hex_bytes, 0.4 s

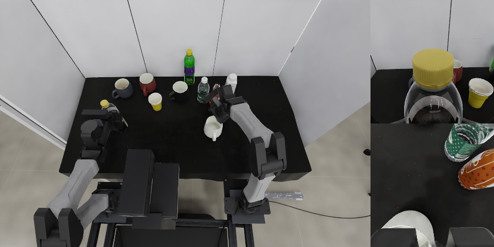R 158 866 487, -24 89 38, 74 -8 67, 8. L -341 759 459, 2 18 98, 100 0 -2, 58. Camera 934, -2 88 48, 100 2 0

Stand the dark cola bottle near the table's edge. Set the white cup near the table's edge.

8488206AA802800803FFF800800800800800800C49
